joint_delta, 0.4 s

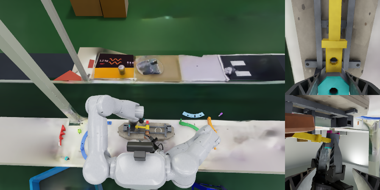R joints -26 -49 -55 -122 -150 34 67, 258 14 138, 70 70 -14, -71 70 1, 45. L joints 151 87 -119 -102 -90 40 -19, 351 99 110, 1 19 -98, -100 -3 -1, 32. Camera -124 -32 1317, 53 4 -85, 3 -100 -2

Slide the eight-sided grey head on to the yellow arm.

R500500500500500500500501 L504528496511475486506468
